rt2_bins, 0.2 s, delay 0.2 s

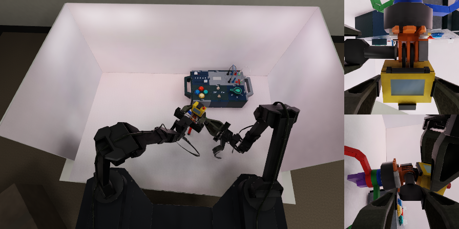R 319 -121 121, 60 80 1, 8 -8 99, 29. L 363 -70 163, 77 -55 -33, 58 81 0, 60. Camera -13 37 922, 42 2 -91, 4 -100 -1

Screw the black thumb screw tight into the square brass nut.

0 128 128 128 176 189 136 190 128 128 128 128 128 128 72
